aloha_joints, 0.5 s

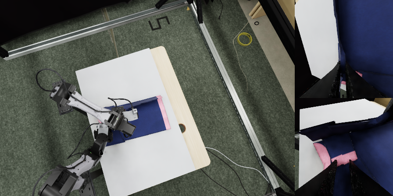R joints 40 86 15 33 -19 -14, 211 -6 24, 36 71 -60, 89 -45 1, 31. L joints -46 124 102 -76 -26 -40, 321 26 84, 23 39 -89, -10 -90 -42, 12. Camera 383 -209 1218, 8 23 -97, 94 -33 0
[-0.805, 2.159, 1.779, -1.331, -0.454, -0.695, 0.12, 0.699, 1.510, 0.256, 0.575, -0.330, -0.253, 0.32]

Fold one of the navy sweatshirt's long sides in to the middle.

[-0.846, 2.214, 1.850, -1.356, -0.507, -0.765, 0.00, 0.703, 1.491, 0.263, 0.524, -0.323, -0.256, 0.32]
